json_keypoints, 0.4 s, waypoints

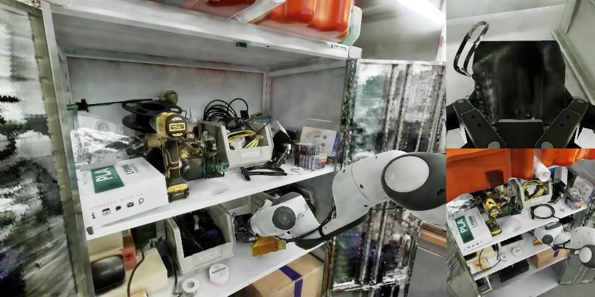R 876 -28 34, 80 -14 -59, -17 -98 0, 86. Camera 172 452 572, 87 -45 -21, -46 -89 0
{"arm": {"points": [780.6, -11.2, 104.8, 885.5, 23.6, 34.2, 867.0, -80.3, 34.5]}}

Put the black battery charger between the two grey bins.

{"arm": {"points": [780.0, -5.0, 94.2, 880.1, 14.0, 22.9, 871.0, -51.1, 23.0]}}
